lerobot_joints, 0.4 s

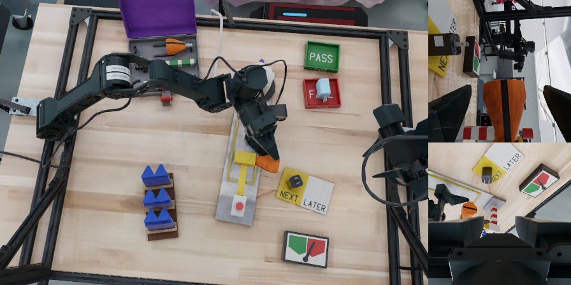R joints 26 45 61 -71 1 1, -81 -287 241, -24 52 -82, -91 -42 0, 41. L joints 11 139 86 42 71 -77, -55 -99 118, -86 -50 -6, -8 1 100, 74. Camera -258 27 964, 26 2 -97, 8 -100 0
{"right_j1.pos": 25.9, "right_j2.pos": 45.3, "right_j3.pos": 61.4, "right_j4.pos": -71.2, "right_j5.pos": 0.7, "right_j6.pos": 1.0, "right_grip.pos": 52, "left_j1.pos": 11.5, "left_j2.pos": 139.0, "left_j3.pos": 86.1, "left_j4.pos": 41.7, "left_j5.pos": 70.8, "left_j6.pos": -76.9, "left_grip.pos": 92}

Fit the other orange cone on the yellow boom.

{"right_j1.pos": 25.9, "right_j2.pos": 45.3, "right_j3.pos": 61.4, "right_j4.pos": -71.2, "right_j5.pos": 0.7, "right_j6.pos": 1.0, "right_grip.pos": 53, "left_j1.pos": 12.6, "left_j2.pos": 136.9, "left_j3.pos": 85.5, "left_j4.pos": 34.5, "left_j5.pos": 71.4, "left_j6.pos": -70.7, "left_grip.pos": 93}
